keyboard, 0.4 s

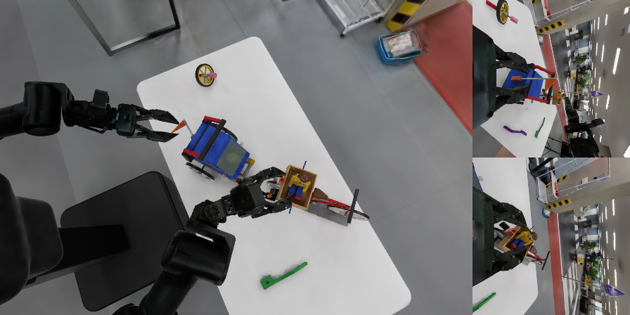R 141 648 86, 84 44 32, 34 3 -94, 52. L -187 678 262, 94 34 -4, -5 1 -100, 30. Camera 899, 0 97 24, 100 0 0

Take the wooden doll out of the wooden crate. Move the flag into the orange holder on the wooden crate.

R> d7 f4 w3 x1 L> d6 f2 e1 x1
